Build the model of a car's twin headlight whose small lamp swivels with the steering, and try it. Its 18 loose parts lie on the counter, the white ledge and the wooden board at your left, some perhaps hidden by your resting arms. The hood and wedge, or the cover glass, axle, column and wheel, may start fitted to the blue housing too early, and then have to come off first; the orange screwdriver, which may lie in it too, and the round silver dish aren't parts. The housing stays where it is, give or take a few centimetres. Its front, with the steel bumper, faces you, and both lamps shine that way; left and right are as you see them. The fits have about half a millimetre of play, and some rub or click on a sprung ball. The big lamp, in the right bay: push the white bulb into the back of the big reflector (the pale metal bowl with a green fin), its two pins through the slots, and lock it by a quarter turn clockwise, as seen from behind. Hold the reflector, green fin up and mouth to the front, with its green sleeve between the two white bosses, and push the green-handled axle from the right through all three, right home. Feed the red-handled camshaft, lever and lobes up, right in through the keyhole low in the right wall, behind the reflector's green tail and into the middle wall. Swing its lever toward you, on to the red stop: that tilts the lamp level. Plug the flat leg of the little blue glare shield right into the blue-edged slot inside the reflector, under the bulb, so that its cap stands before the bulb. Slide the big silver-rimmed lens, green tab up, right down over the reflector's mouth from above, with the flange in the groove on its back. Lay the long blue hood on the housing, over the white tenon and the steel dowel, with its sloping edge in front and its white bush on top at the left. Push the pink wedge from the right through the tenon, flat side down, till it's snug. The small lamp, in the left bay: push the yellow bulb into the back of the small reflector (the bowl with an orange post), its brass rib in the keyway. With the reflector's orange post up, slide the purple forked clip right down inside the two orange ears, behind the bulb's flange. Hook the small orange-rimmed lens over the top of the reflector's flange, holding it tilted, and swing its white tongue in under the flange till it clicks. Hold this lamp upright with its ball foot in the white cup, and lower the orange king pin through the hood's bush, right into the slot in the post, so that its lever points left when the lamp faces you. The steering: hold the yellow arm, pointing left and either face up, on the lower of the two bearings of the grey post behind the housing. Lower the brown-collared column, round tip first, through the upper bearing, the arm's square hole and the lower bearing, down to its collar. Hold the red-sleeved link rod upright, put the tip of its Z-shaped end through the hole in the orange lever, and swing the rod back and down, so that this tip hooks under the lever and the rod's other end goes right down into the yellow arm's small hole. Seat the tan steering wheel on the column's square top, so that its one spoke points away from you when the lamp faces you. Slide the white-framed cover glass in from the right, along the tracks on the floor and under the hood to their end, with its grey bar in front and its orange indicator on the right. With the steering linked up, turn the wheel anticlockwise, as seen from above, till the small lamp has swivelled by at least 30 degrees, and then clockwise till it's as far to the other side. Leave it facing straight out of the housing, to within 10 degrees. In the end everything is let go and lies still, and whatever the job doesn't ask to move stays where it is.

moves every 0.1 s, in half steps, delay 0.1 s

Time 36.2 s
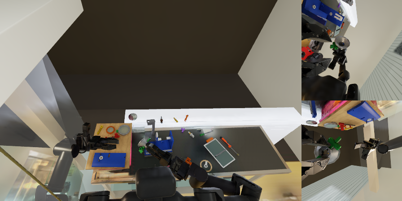C547 R495718362419485557516401498032e625721290 L451717361599494489488450414046e382725286

R452460508551496539490e417608522
R443466510548496538490
R432466511550496537490
R428484510539496528490
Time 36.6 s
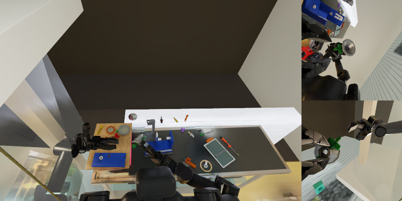C547 R485710362428444540544418463032e609741295 L451717361599495489488450415046e382724286

R427502508524498518490
R457502504510500507490
R487498504
R501494504
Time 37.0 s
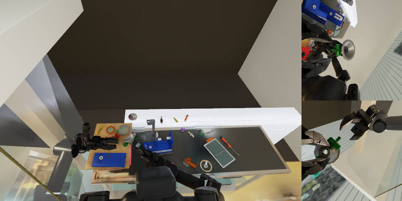C547 R474710362434431530553430453032e592750302 L451717361599495489488450414046e381724286

R501494504
R501494504
R501494504
R501496502
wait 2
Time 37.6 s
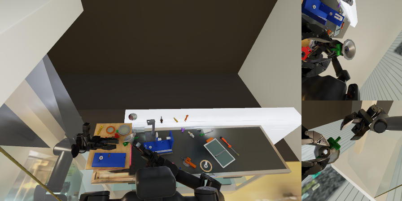C547 R475710363434431530552430452032e592750302 L451717361599495489488450414046e382724286

hold
L517498501
L532498501
L534496496
L522496498
L518498497
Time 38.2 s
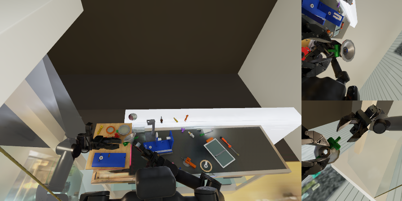C547 R475710363434431530552430452032e592750302 L456717362599495490489450414046e382725287

L518498497
L517498495
L515498496
L512500497
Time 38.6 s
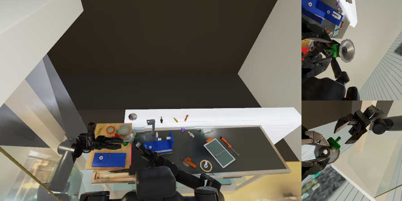C547 R475710363434431530552430452032e592750302 L459717361599495490489450414046e383726287

L512500497
L513498496
L513498496
L510500497
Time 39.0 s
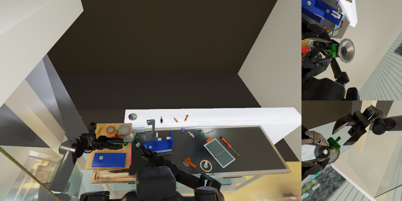C547 R475709363434431530553430452032e592750302 L461717361599495490489450414046e383727287

L505500496
L503500497498500501460
L501500498498500501460
L499500498500500500465
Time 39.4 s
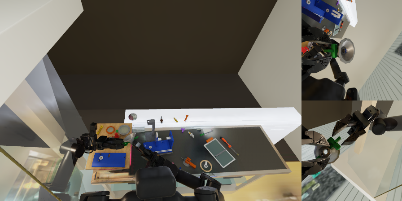C547 R475709363434431530553430452032e592750302 L462717361599495490489449415026e384727287

L499498498500500500484
L500500500500500500493
L500500500500500500493
L500500500500500500493
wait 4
R502500499501498502514
R502500499501498502514
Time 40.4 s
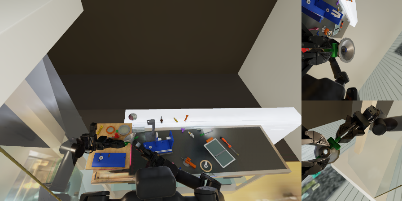C547 R475709363435431530553430452032e592750302 L462716361599495489488449415008e384727287

R500500500500500500512
R499504502499502498505
R501504502
R501504502
